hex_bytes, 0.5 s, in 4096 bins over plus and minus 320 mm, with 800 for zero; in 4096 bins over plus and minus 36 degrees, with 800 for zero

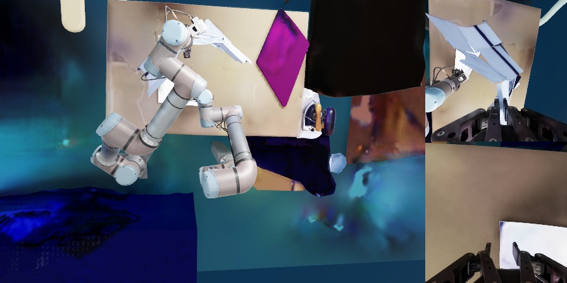R 109 1663 9, 0 100 0, -100 0 -1, 43. L 31 1219 236, 19 98 8, -8 -7 99, 9. Camera 1956, 11 98 -15, 99 -11 0

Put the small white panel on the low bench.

8037FD822800800800833800800800800800800FF9
